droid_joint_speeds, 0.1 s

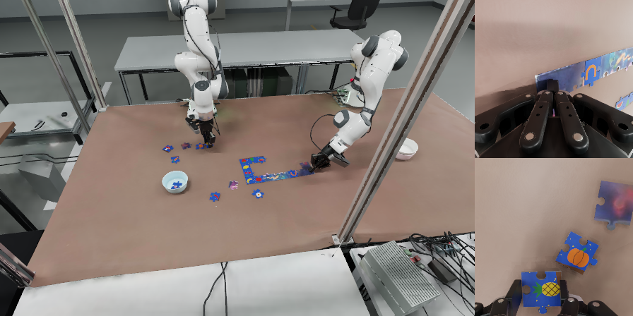R joints -2 1 6 -166 5 168 63, 343 -503 40, 1 0 -100, -89 -45 -1, 44. L joints -20 56 -22 -87 -29 157 -6, 587 7 16, 1 -57 -82, 1 -82 57, 0. Camera 1492 -486 987, -73 9 -68, 12 99 0

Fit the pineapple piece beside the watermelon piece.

[0.22, 0.12, 0.10, 0.19, -0.12, -0.07, 0.60, 0.62, -0.01, 0.01, 0.01, 0.03, 0.01, -0.01, -0.01, 1.00]
